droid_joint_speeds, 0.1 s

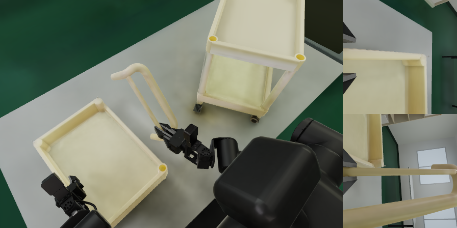R joints 8 -25 37 -123 -20 8 -36, 431 -67 201, 98 16 -10, 15 -98 -10, 13. L joints -5 11 10 -121 8 70 -4, 517 326 141, 79 4 -61, 4 -100 -1, 45. Camera 112 164 980, 37 -34 -86, -68 -73 0

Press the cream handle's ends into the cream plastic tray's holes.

[-0.11, -0.03, 0.06, 0.06, 0.23, -0.01, 0.03, 1.00, 0.27, -0.03, -0.10, -0.24, 0.01, -0.45, -0.05, 0.57]
